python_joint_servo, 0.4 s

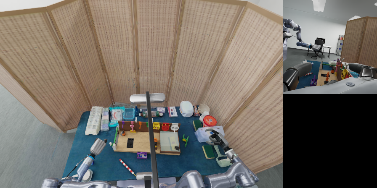R joints 8 -66 -1 -44 -100 98 117, 309 -442 340, 15 96 23, 97 -19 16, 69, tips -16 85 133, -23 146 135, -28 81 85, -45 82 78, -63 85 73. L joints -8 -61 -12 -94 108 73 45, 364 343 197, 54 6 -84, 65 -66 37, 57, tips -2 84 131, 13 136 149, 16 84 79, 34 90 74, 51 88 66. Camera -105 22 1252, 69 -2 -73, -5 -100 -2
right.servo_j([0.146, -1.154, -0.014, -0.771, -1.741, 1.712, 2.050])
right.gripper.move(0.069)
right.move_thumb(-0.016, 0.085, 0.133)
right.move_index(-0.023, 0.146, 0.135)
right.move_middle(-0.028, 0.081, 0.085)
right.move_ring(-0.045, 0.082, 0.078)
right.move_little(-0.063, 0.085, 0.073)
left.servo_j([-0.134, -1.057, -0.205, -1.645, 1.881, 1.271, 0.791])
left.gripper.move(0.057)
left.move_thumb(-0.002, 0.084, 0.131)
left.move_index(0.013, 0.136, 0.149)
left.move_middle(0.016, 0.084, 0.079)
left.move_ring(0.034, 0.090, 0.074)
left.move_little(0.051, 0.088, 0.066)

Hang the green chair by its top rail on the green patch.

right.servo_j([0.169, -1.177, -0.013, -0.697, -1.764, 1.723, 1.897])
right.gripper.move(0.054)
right.move_thumb(-0.015, 0.089, 0.130)
right.move_index(-0.023, 0.142, 0.135)
left.servo_j([-0.037, -0.962, -0.208, -1.722, 1.799, 1.323, 0.688])
left.gripper.move(0.070)
left.move_thumb(-0.002, 0.082, 0.133)
left.move_index(0.013, 0.139, 0.149)
